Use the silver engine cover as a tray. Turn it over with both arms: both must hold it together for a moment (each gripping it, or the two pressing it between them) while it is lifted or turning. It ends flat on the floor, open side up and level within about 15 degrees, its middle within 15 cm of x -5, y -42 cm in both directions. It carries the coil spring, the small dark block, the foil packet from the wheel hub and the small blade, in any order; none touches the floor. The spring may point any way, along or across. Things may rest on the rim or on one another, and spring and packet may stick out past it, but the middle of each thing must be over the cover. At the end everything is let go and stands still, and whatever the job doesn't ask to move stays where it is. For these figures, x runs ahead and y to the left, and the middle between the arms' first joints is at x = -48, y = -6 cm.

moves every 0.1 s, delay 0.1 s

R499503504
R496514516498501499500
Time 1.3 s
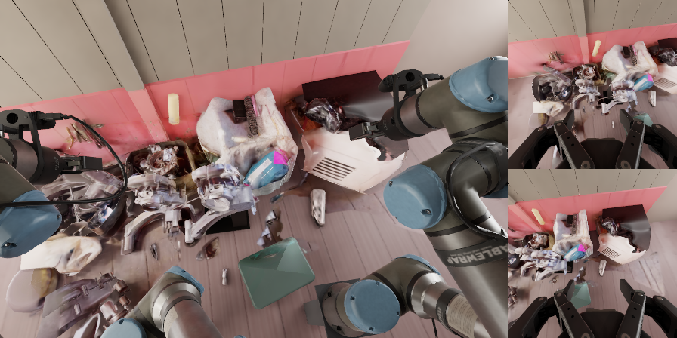C558 R576621353493588547599501514087 L398622328493587549599500513087

R492530533496502498500
R491549548493503498500
R492567558492504498500
R495586563491505497500
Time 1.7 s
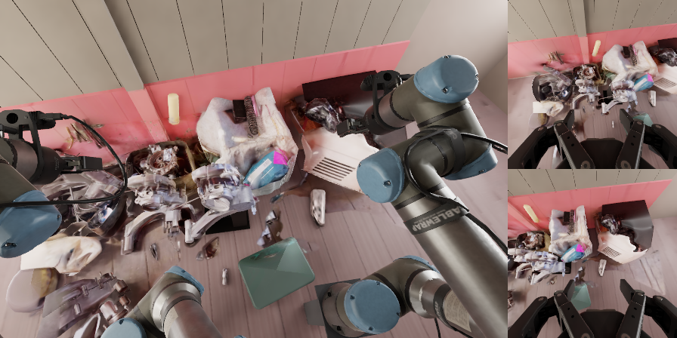C558 R574633366496591542599500512087 L398622328493587549599500513087

R499602561490506496500
R506616555489506496500
R513624545488506497500
R519629533488506498500
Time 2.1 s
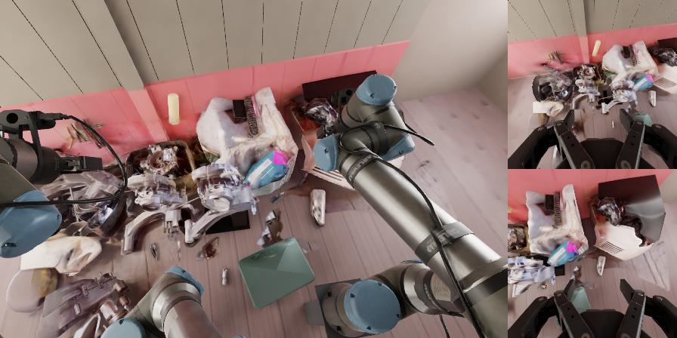C558 R573670387502595530600496505087 L398622328493587549599500513087

R523627518488506498500
R526621505489505498500
R525608495491505499500
R523590490492504499500
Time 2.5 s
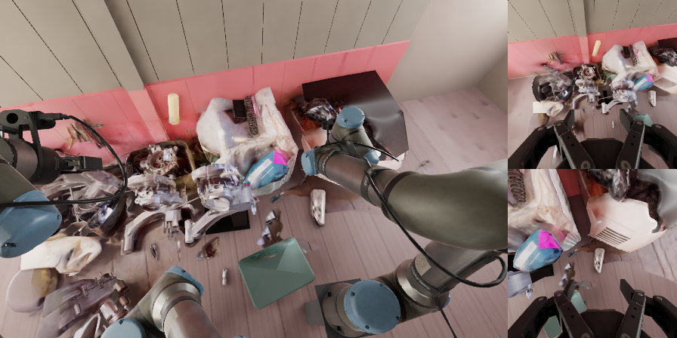C558 R581715393506598516600494499087 L398622328493587549599500513087

R518568488494503499500
R512542491496502499500
R506519495
R502505499
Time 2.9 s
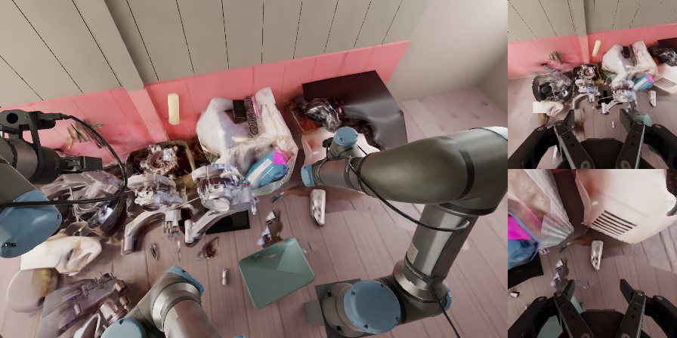C558 R587738390508599509600493496087 L398622328493587549599500513087

hold
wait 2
R501504502
R501515508501500501500
R501531517503500501500
